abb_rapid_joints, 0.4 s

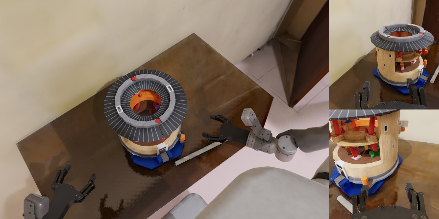R joints -7 81 -70 -102 47 -53 -21, 299 -309 126, 89 39 -24, 39 -92 -1, 72. L joints -31 77 68 -109 -61 -19 -23, 403 122 247, 48 -86 -17, -87 -49 0, 72. Camera 130 48 901, 37 -31 -88, -65 -76 0
T_ROB_R: MoveAbsJ [-7.0,81.3,-70.2,-102.1,46.9,-53.3,-20.7], vmax, fine, tool0;
T_ROB_R: g_MoveTo 71.6;
T_ROB_L: MoveAbsJ [-31.3,77.0,67.6,-108.7,-61.3,-19.1,-22.9], vmax, fine, tool0;
T_ROB_L: g_MoveTo 71.9;

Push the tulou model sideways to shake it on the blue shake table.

T_ROB_R: MoveAbsJ [-1.2,86.2,-67.7,-88.6,70.7,-56.5,20.5], vmax, fine, tool0;
T_ROB_R: g_MoveTo 72.2;
T_ROB_L: g_MoveTo 72.4;
